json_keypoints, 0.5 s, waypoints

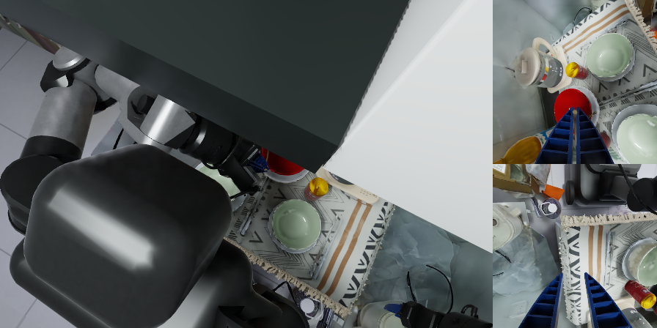R 155 -510 177, -5 25 -97, 2 97 25, 29. L 284 -67 289, 24 -61 -76, -84 26 -48, 3. Camera 89 -132 963, 26 15 -96, 50 -87 0
{"right": {"points": [161.2, -539.9, 292.8, 154.8, -533.5, 170.7, 155.6, -485.7, 183.1]}, "left": {"points": [255.3, 5.8, 379.8, 274.5, -64.2, 283.5, 294.0, -70.3, 294.7]}}

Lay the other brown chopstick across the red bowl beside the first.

{"right": {"points": [161.3, -539.8, 292.9, 154.8, -533.8, 170.7, 155.6, -485.4, 183.2]}, "left": {"points": [272.3, -46.9, 267.4, 304.7, -93.4, 161.1, 314.8, -106.8, 172.0]}}
